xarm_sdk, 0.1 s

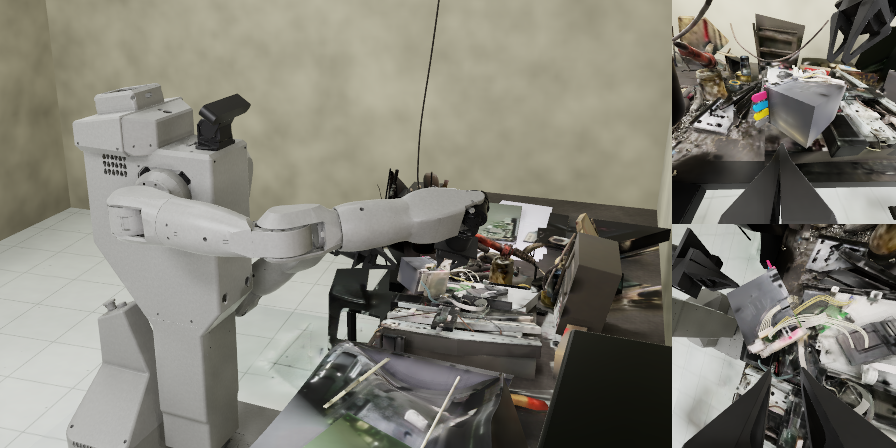R 679 73 174, -38 37 -85, 90 34 -26, 31. L 512 170 107, 97 -3 -25, 0 -99 11, 0. Base. Camera 1118 -1645 920, -37 87 -34, 92 39 0
right.set_servo_cartesian([679.3, 73.0, 173.7, -163.2, -27.7, 102.6])
right.set_gripper_position(290)
left.set_servo_cartesian([512.0, 170.2, 106.9, 155.6, -73.9, 23.7])
left.set_gripper_position(0)
base.move(0.0, 0.0, 0.0)

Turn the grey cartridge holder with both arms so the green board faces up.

right.set_servo_cartesian([678.5, 75.2, 152.7, -162.6, -27.3, 103.3])
right.set_gripper_position(304)
left.set_servo_cartesian([523.8, 172.4, 108.7, 153.5, -73.9, 25.8])
